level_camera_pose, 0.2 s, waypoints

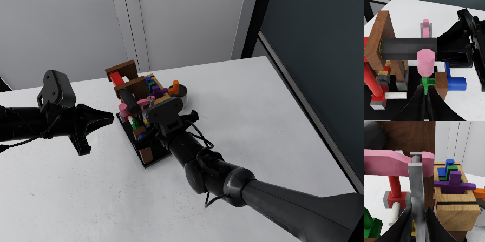R -69 449 337, -50 32 81, 85 0 52, 11. L -167 398 291, 74 50 44, 51 0 -86, 3. Camera 646, 0 81 58, 100 0 0
R483612334450532581585500552011 L458600323574550544551500414003

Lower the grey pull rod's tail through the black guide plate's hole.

R483612334450533581585500552025 L458600323574550544551500414001
